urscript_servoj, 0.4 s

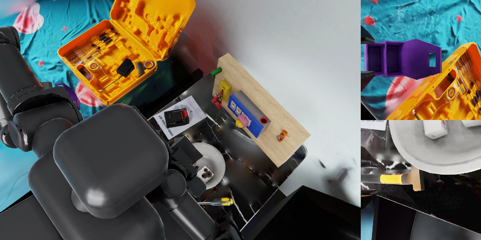R joints -25 -13 79 -131 -143 -87 -71, 207 102 74, -7 49 -87, -99 -14 0, 30. L joints 30 100 -87 -140 83 -86 56, 66 495 72, 36 54 -76, 84 -55 0, 39. Camera 33 -205 1086, 30 34 -89, 75 -66 0
servoj([-0.4315, -0.2332, 1.3834, -2.2950, -2.4917, -1.5245, -1.2389]) # right
rq_move(183) # right
servoj([0.5294, 1.7472, -1.5206, -2.4518, 1.4427, -1.4936, 0.9832]) # left
rq_move(160) # left

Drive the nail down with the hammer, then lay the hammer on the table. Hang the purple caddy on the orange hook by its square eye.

servoj([-0.3572, -0.2220, 1.3553, -2.2215, -2.5044, -1.4257, -1.1720]) # right
rq_move(152) # right
servoj([0.5148, 1.7166, -1.4962, -2.4173, 1.4859, -1.4643, 0.9699]) # left
rq_move(45) # left
